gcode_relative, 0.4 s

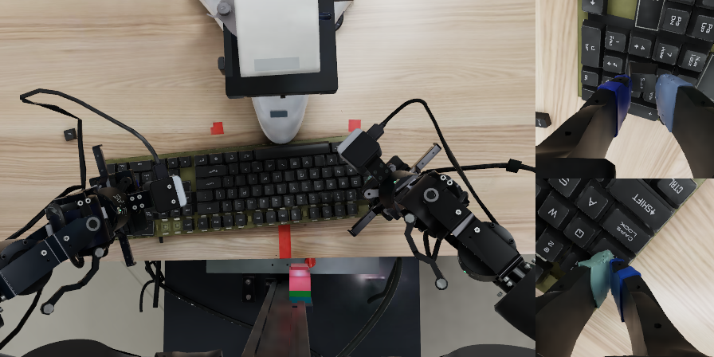R 198 -135 39, 20 17 -97, 70 -71 2, 0. L 181 222 60, 20 -4 -98, -96 -22 -19, 16. Camera 147 -7 853, 7 4 -100, -1 -100 -4

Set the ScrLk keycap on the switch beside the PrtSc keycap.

T2 G91 G1 X-22.3 Y-25.0 Z-0.3 A-0.8 B-0.2 C1.8 S11.2
